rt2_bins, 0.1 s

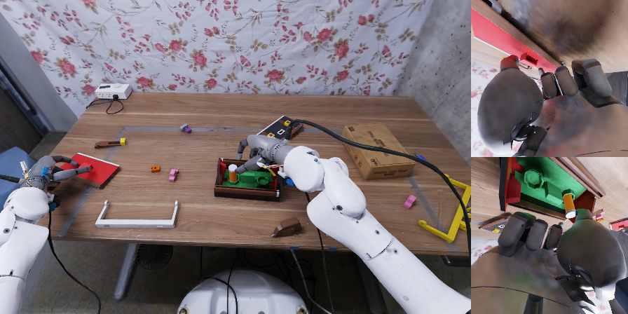R 499 18 98, 7 48 -87, -99 14 -1, 37, tips -42 -137 237, -41 -185 237, -13 -138 139, 5 -143 129, 24 -149 124. L 535 533 35, 57 -32 -76, 39 92 -9, 53, tips -61 137 227, -61 199 227, -25 148 130, -6 153 123, 13 163 111. Camera 39 18 617, 69 2 -73, 1 -100 -1

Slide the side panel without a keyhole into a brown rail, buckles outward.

0 128 128 128 128 128 128 145 128 128 128 128 128 128 128 128 128 128 128 128 128 128 128 129 128 127 128 128 128 107 128 128 128 128 128 128 128 128 128 128 128 128 128 128 128
